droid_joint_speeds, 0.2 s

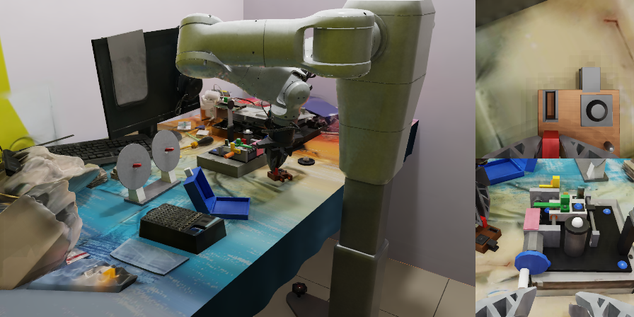R joints -143 25 108 -88 74 -25 60, 385 -236 169, 4 83 -56, 100 -6 -1, 26. L joints -1 -66 30 -125 -144 5 65, 259 -1 38, 20 -10 -97, -46 -89 0, 8. Camera -335 999 522, 55 -75 -36, -81 -59 -1

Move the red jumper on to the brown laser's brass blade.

[0.00, 0.00, 0.00, 0.00, 0.00, 0.00, 0.00, 0.67, 0.02, -0.01, 0.02, 0.02, 0.03, -0.01, -0.01, 0.98]
